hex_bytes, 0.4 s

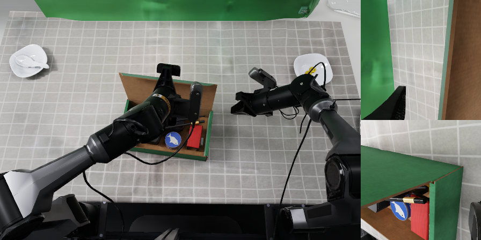R 153 755 303, -64 77 9, 76 64 -11, 0. L -31 628 309, 19 72 67, -10 69 -72, 99. Camera 856, -2 94 34, 100 2 0

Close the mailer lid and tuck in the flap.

800800800800800800FFF7E599288A72F7F17EB012
